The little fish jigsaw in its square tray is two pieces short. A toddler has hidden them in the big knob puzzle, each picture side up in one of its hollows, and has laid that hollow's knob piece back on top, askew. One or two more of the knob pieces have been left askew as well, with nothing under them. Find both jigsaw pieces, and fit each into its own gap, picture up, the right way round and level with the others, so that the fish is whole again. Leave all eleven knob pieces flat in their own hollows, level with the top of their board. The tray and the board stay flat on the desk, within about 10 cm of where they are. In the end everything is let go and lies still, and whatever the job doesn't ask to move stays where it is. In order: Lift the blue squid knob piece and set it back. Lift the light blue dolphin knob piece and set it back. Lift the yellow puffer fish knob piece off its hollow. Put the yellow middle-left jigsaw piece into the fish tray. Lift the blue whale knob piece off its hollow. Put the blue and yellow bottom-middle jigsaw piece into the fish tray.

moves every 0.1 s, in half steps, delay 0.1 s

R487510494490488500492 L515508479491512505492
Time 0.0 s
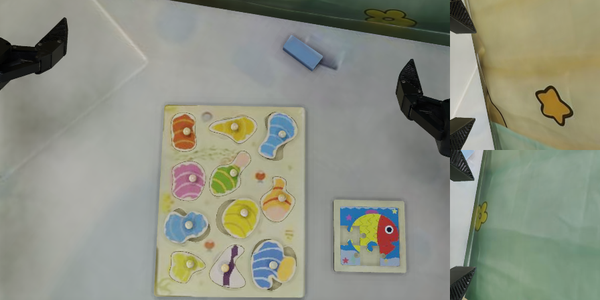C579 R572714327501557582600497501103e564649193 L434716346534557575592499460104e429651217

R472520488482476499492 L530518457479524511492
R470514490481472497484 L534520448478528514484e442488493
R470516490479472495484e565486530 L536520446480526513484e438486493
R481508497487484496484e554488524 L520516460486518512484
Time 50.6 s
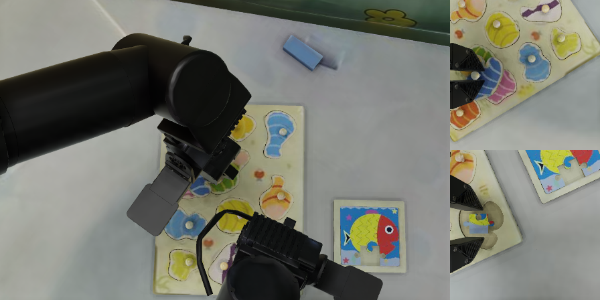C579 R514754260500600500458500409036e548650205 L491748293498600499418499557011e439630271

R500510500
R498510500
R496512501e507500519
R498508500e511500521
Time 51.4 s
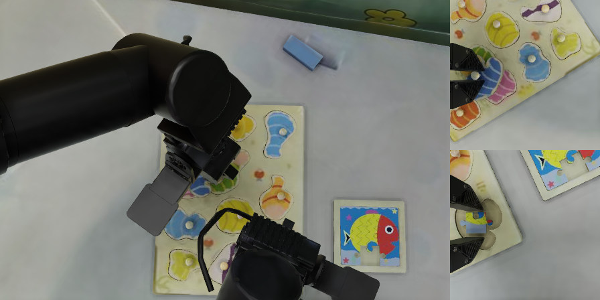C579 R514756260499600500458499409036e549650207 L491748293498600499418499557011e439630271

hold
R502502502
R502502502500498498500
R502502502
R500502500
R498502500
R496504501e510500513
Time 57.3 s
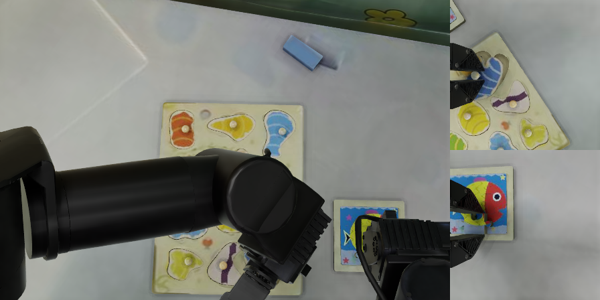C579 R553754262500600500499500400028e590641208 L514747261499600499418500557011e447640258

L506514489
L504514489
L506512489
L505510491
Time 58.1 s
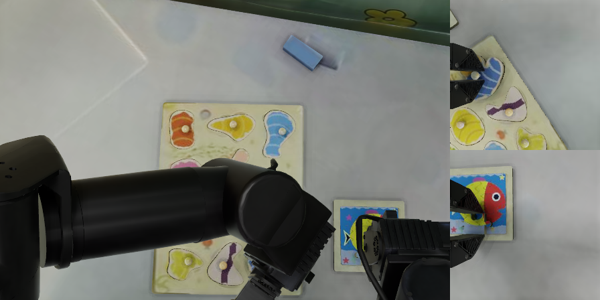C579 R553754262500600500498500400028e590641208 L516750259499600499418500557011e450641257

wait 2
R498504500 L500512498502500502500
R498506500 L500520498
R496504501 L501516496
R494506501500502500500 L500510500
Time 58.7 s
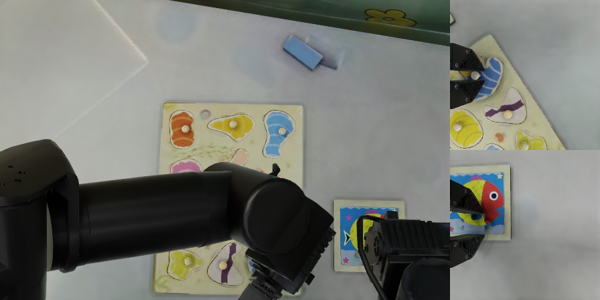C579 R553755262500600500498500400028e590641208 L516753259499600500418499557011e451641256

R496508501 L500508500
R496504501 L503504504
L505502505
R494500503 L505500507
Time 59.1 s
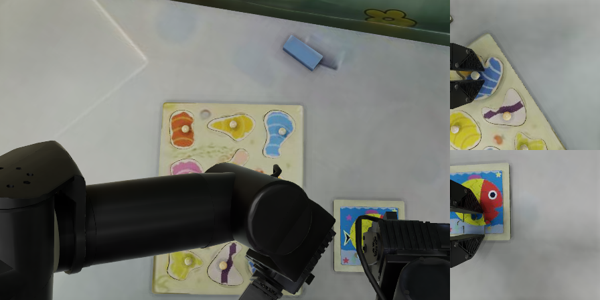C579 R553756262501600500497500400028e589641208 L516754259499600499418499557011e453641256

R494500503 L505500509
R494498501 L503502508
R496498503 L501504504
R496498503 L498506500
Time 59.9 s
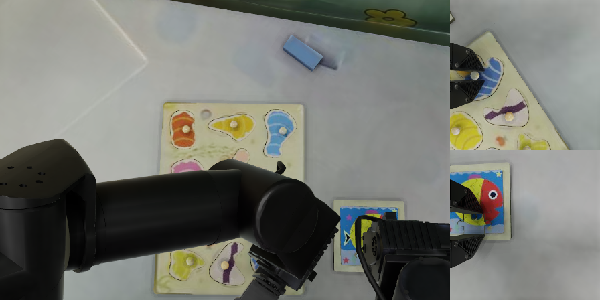C579 R553756262501600500497500400028e589641208 L517755260499600499418499557011e455640256

R496498503 L498504500502500502537
L498502498500500502528
L498500500500500500511
hold
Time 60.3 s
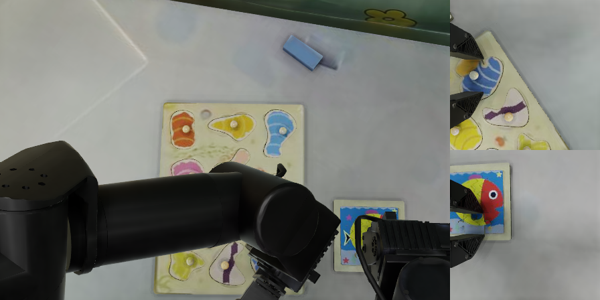C579 R553756262501600500497500400028e589641208 L517756260499600500418499557046e455640255

hold
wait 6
R498500500
R498500502
hold
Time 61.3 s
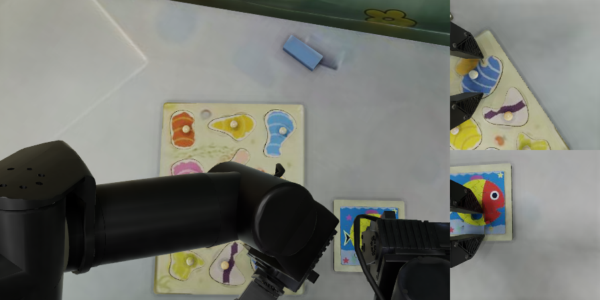C579 R552756262500600500497500400028e588641208 L517756260499600500418499557047e455640256

hold
hold
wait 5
R500500500500500500514
R500500500500500500508
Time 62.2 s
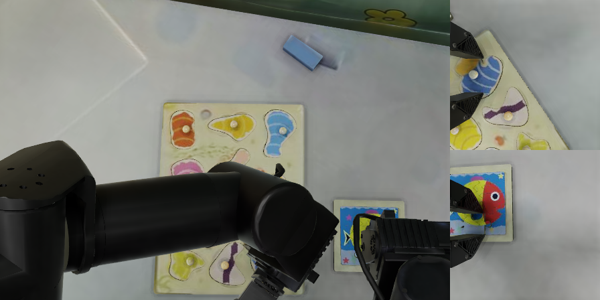C579 R553756262500600500497500400029e588641208 L517756260499600500418499557047e455640256

R500500500500500500505
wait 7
R499502496
R499504494
R499504492
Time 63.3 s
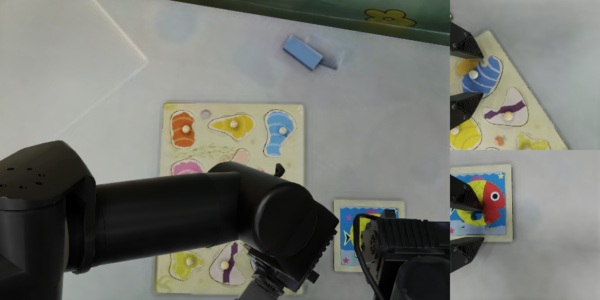C579 R553756262500600500497500400036e588641208 L517756260499600500418499557047e455640256

R499502492
R499502494
R499500496
hold
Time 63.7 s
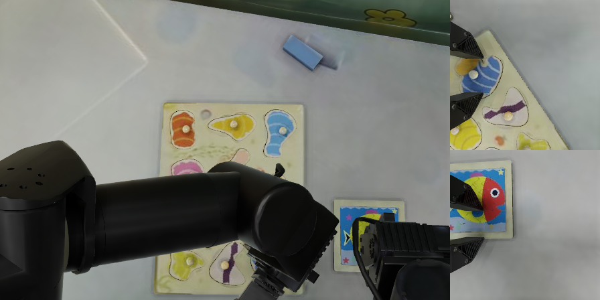C579 R552756261500600500497500400036e588641208 L517756260499600500418499557047e455640256

hold
R500500502
R501498506
R503498506
R501500504
hold
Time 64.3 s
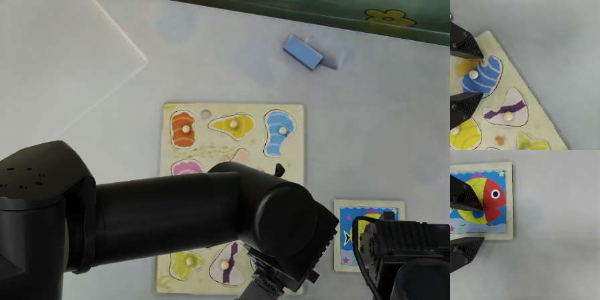C579 R552756261500600500497500400036e588641208 L517756260499600500418499557047e455640256

hold
hold
R501478508500500500540 L499478506500500500540
R502456516500500500540 L498458514500500500540
R510444549502500500540 L491446548500500498538
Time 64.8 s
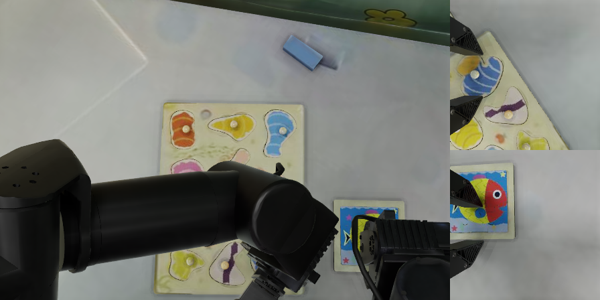C579 R552753262500600499497499400054e589641209 L517753260498600500418499557065e453640257

R513442573502500500531 L485442575500500498521
R516438591504500499520 L480440594504500499510
R516440593502500500510 L482440594
R513446585 L485448583
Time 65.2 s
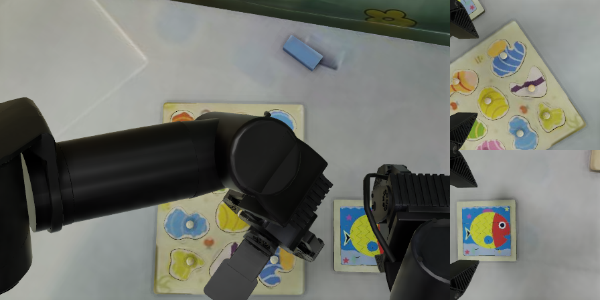C579 R554741277500600498498498400095e592638216 L513740275499600499418500558095e448635265

R512452577e497494533 L488452577502500498500
R505472544e494500513 L493472546
R502492516 L495490523
hold
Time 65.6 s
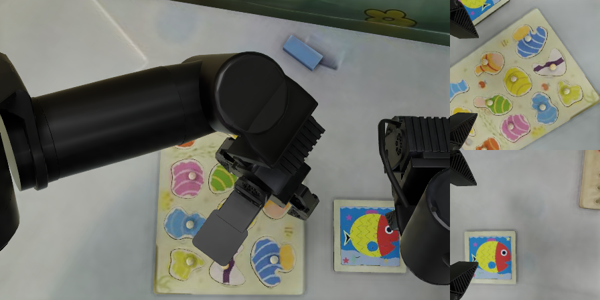C579 R556734287500600500498500400095e592637221 L512734284500600500418500558095e446632270

hold
hold
hold
hold
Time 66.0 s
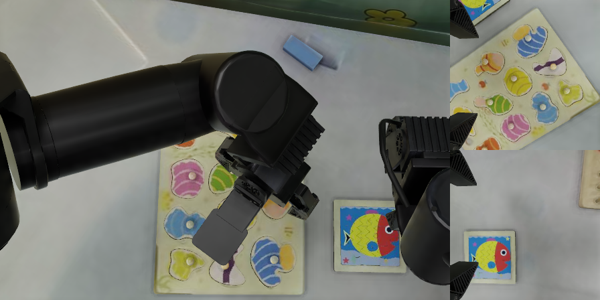C579 R556735287500600500498500400095e592637221 L512734285500600500418500558095e446631270

hold
hold
hold
hold
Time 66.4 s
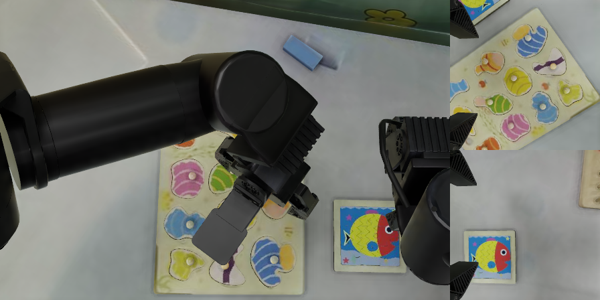C579 R556735287500600499497499400095e591637221 L512734285500600500418500558095e446631270

hold
hold
hold
hold
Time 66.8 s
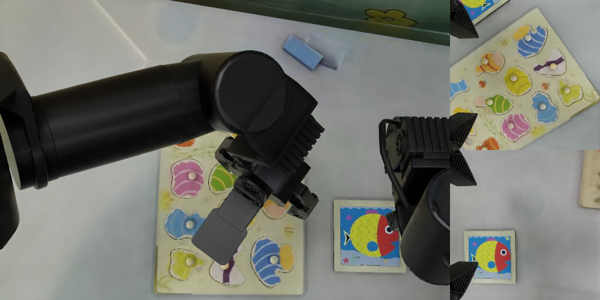C579 R556735286500600499497499400095e591637221 L512734285500600500418500558095e446631270

done
